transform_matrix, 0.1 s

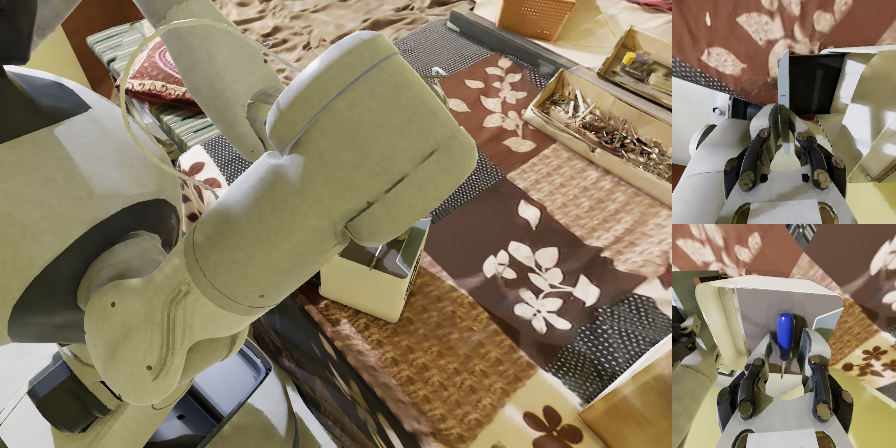R 389 -227 173, 13 7 -99, 41 -91 0, 35. L 320 -66 110, 15 2 -99, 33 -94 3, 10. Camera -41 -502 839, 44 41 -80, 68 -73 0
right matrix: 0.901 0.413 0.134 0.389 0.407 -0.911 0.065 -0.227 0.149 -0.004 -0.989 0.173; gripper: 0.035
left matrix: 0.931 0.330 0.153 0.320 0.332 -0.943 0.017 -0.066 0.150 0.035 -0.988 0.110; gripper: 0.010

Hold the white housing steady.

right matrix: 0.903 0.410 0.129 0.388 0.405 -0.912 0.061 -0.229 0.143 -0.003 -0.990 0.170; gripper: 0.036
left matrix: 0.933 0.330 0.144 0.318 0.331 -0.944 0.017 -0.069 0.141 0.032 -0.989 0.109; gripper: 0.000
